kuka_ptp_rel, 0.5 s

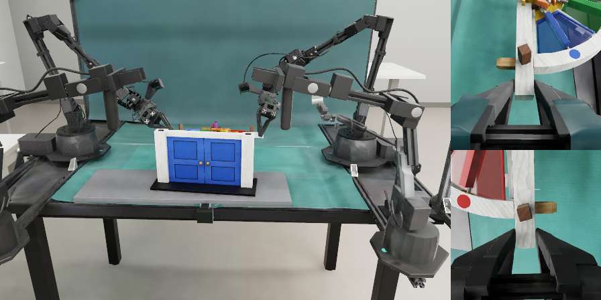R joints -14 -9 42 29 49 -32, 3 -156 78, -32 26 -91, 95 2 -32, 19. L joints 13 -17 68 56 -27 -62, -3 146 83, -19 -82 -55, -94 -2 34, 19. Camera -1175 -92 477, 93 4 -36, 5 -100 0

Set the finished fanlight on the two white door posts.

R: PTP_REL {A1 -1.07, A2 -0.77, A3 -1.02, A4 18.96, A5 11.92, A6 -3.67}
R: GRIP(6.2)
L: PTP_REL {A1 -1.61, A2 -6.41, A3 -2.23, A4 15.02, A5 -8.60, A6 -34.22}
L: GRIP(5.6)
